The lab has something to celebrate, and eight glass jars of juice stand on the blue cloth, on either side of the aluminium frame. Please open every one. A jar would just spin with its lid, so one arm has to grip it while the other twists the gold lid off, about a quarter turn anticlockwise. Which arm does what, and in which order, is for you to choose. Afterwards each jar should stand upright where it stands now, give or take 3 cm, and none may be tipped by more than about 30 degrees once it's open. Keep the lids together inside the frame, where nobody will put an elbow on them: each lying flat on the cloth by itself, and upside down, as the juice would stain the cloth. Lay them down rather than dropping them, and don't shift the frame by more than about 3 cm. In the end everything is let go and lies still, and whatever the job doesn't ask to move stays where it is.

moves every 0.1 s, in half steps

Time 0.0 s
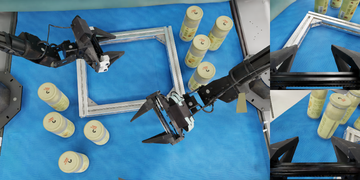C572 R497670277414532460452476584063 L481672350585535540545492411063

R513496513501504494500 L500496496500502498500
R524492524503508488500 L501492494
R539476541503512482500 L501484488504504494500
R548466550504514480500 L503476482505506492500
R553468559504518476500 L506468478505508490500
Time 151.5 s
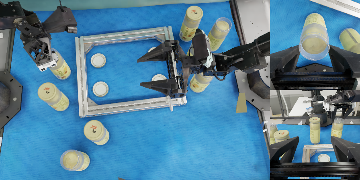C572 R499643312400501491491500600062 L428665334499600500544500410049

L506496502502498498485
L506478501500500498485
L506462501500500498485
L508462503
L512470505502498494490
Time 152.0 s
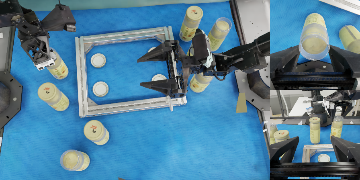C572 R499643312400501491491500600062 L427663333498600499544500410049

L512480503
L514482505502500494490
L512484505502500494490
L514484505502500494490
L510488503
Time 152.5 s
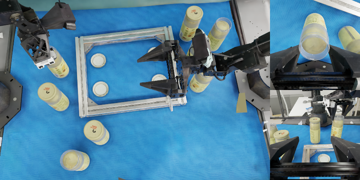C572 R499643312400501491491500600062 L428661334499600499544500410049

L506492501
L502496500
hold
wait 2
L496454496502502502490
L491406493503506506490
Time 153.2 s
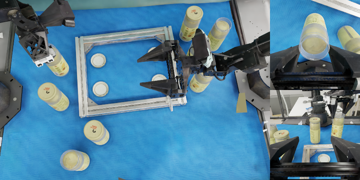C572 R499643312400501491491500600062 L428655334499600500544500410049

L501376488508510501490
L514370481510516497490
L530376472509520489490
L539384465509522485490
L549400448503524482490
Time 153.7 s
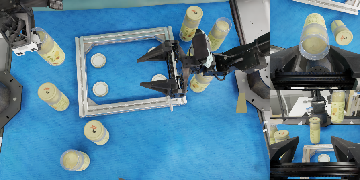C572 R499643312400501491491500600062 L433628329506600506532504405049

L550412436499528484490
L544438425495528488490
L539462423493526491490
L534478431491522493490
L528494428490522495490
